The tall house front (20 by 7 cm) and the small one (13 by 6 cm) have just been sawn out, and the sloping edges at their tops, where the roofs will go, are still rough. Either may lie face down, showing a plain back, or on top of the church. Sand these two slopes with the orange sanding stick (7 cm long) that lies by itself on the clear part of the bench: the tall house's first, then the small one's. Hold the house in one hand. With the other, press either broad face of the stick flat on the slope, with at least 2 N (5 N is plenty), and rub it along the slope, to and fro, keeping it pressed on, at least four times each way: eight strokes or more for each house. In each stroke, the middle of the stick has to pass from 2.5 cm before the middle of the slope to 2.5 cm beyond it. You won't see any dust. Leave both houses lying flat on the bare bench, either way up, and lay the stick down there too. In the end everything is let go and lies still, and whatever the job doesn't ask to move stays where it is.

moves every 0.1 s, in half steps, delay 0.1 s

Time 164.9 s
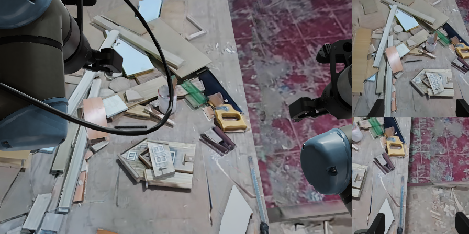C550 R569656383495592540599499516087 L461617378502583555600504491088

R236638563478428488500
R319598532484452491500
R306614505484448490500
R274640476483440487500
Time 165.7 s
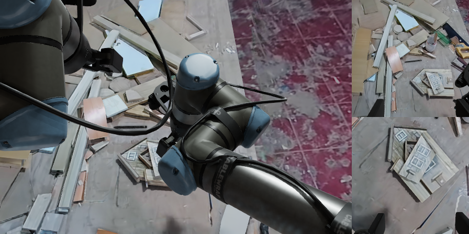C550 R491702381490599512561497579087 L461617378502583555600504491088

R356626405489454487500
R369630388489454487500
R348664351488440484500
R399626377491456489500
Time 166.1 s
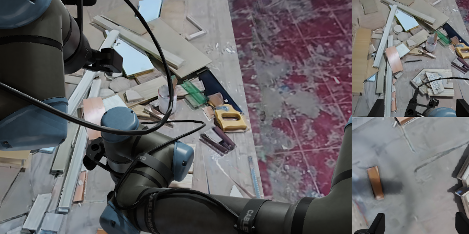C550 R464727361497600502533499594087 L461617378502583555600504491088

R443578420494472492500
R476536465497488495500
R494508492
hold
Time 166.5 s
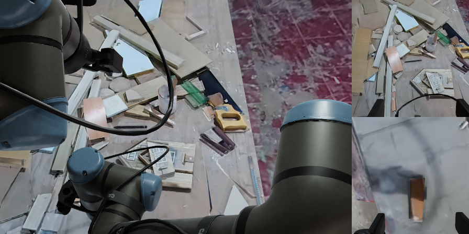C550 R457737351500600500521500598087 L461617378502583555600504491088

hold
hold
R496508501500502500460
R494516500500504500460
R489524501500504500460
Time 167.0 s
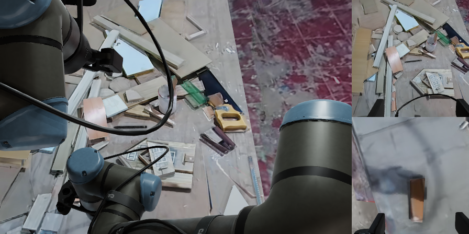C550 R457738351500600500522500597072 L461617378502583555600504491088

R490522499500504500463
R494524500500502500478
R498524499499502502489
R500528500
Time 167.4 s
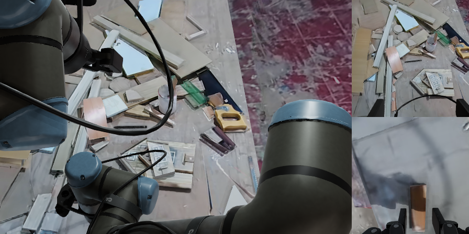C550 R455742351500600500524500597035 L461617378502583555600504491088

R502528499
R502520501
R502512499
R502508501
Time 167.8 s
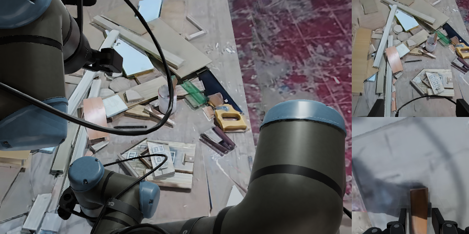C550 R455746351500600500524500597035 L461617378502583555600504491088

R502508499
R502506499
hold
hold
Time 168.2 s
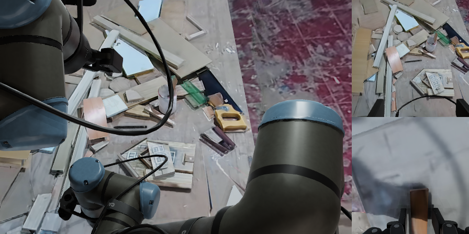C550 R456746351500600500524501597035 L461617378502583555600504491088

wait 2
R500500500500500500464
R500500500500500500464
R500500500500500500465
R500500500500500500479
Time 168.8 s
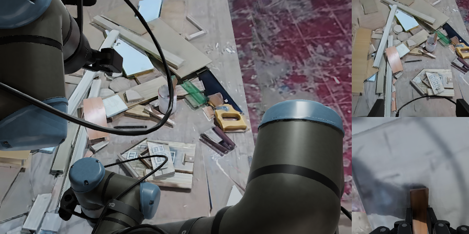C550 R456746351500600500524501597021 L461617378502583555600504491088

R500500500500500500479
R500500500500500500479
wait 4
R500488500
R500476500
R499466502
R496462501
R498462501
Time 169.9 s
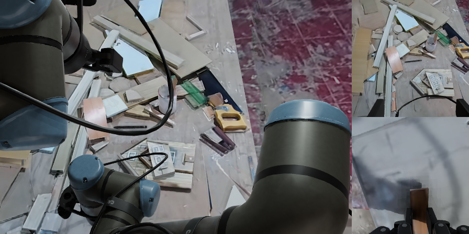C550 R456742351500600499524501597021 L461617378502583555600504491088

R498462501
R498474501
R498486501
R498496501
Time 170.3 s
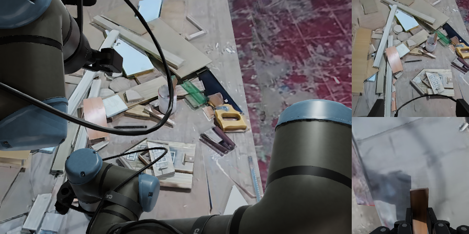C550 R456738351500600499524501597021 L461617378502583555600504491088

R498496501
R498496501
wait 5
R501498504500504500490
R504496518495512505490
R508492539487524509490
R512486563481536518490
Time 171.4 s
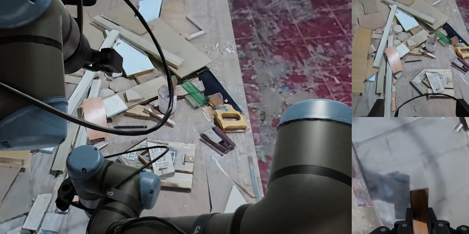C550 R456737354497600496530504595020 L461617378502583555600504491088

R518480586475546522490
R527470609472556528490
R537458630469562531490
R551444648467568537490
